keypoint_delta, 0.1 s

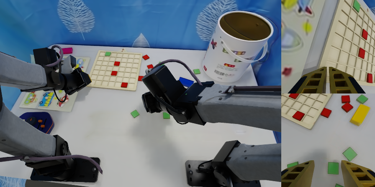R 31 500 310, -22 77 60, 94 2 33, 42. L -238 535 416, 35 74 57, 84 -52 17, 2. Camera 555, -3 84 55, 100 4 0

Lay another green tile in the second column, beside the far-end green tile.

R509519490511499509505497501 L500503499499502497499502497
